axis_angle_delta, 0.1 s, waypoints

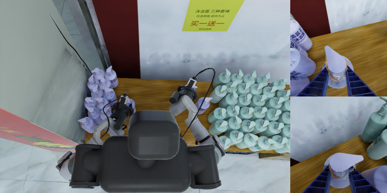R 480 -298 197, 68 -38 -62, -48 -88 1, 34. L 381 103 196, 74 -25 -63, -32 -95 0, 33. Camera -40 3 1474, 34 -1 -94, -1 -100 0

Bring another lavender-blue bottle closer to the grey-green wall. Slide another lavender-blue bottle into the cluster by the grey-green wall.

right position: -0.7 4.6 0.5; rotation: 0.00 -0.11 0.99 7.9; gripper: 0.0
left position: -2.3 1.3 0.7; rotation: -0.43 -0.71 -0.55 1.0; gripper: 0.0
